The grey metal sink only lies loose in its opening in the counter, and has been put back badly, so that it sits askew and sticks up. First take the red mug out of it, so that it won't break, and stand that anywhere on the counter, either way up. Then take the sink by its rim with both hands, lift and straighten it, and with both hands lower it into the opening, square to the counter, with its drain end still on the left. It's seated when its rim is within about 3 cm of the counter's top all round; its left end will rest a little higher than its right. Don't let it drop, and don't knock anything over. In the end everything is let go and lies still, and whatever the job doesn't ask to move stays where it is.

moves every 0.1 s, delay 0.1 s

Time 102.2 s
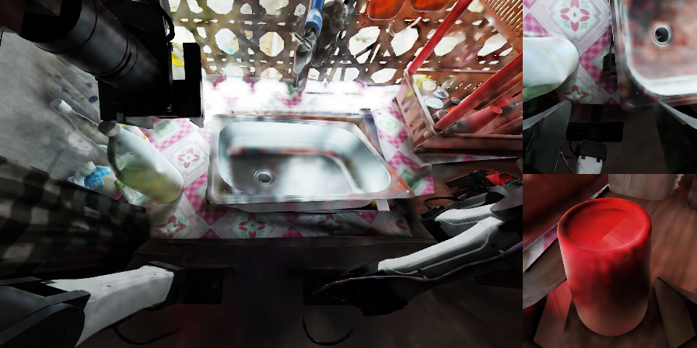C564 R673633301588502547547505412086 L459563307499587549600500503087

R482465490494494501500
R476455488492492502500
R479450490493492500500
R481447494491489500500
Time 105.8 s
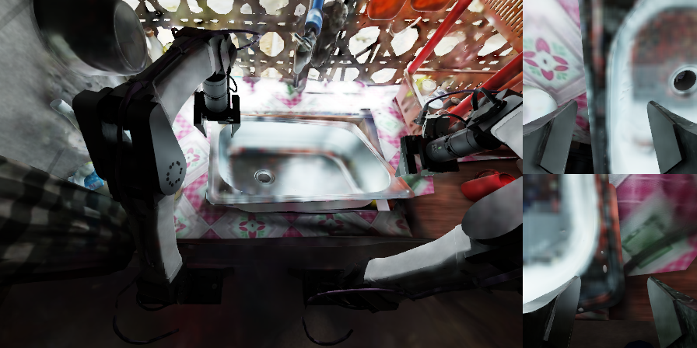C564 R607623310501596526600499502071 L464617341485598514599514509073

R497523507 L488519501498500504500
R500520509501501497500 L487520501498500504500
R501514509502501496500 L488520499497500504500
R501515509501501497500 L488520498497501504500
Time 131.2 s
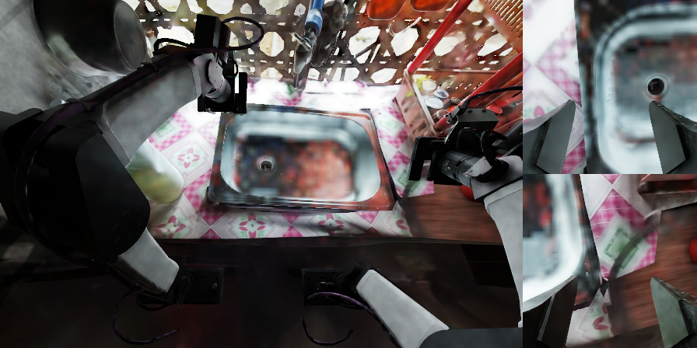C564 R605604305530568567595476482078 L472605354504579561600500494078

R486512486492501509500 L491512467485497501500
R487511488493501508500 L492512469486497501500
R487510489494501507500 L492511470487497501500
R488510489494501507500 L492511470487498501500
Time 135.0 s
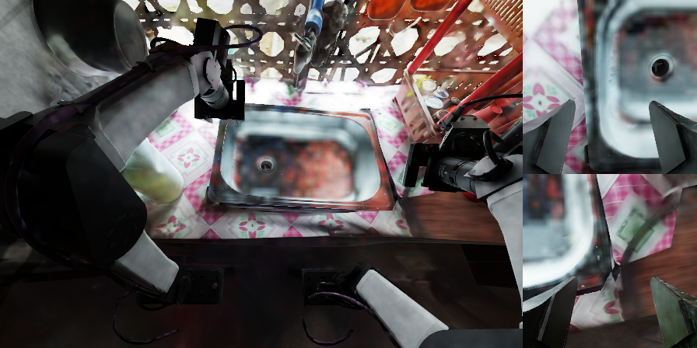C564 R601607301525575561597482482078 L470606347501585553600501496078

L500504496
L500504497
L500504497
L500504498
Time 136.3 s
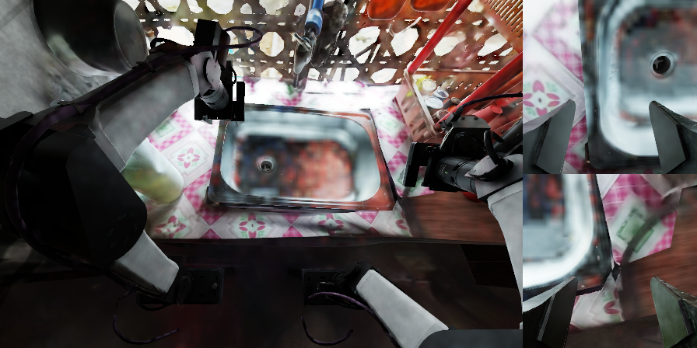C564 R601607301525575561597482482078 L470607346501586552600501496078

done
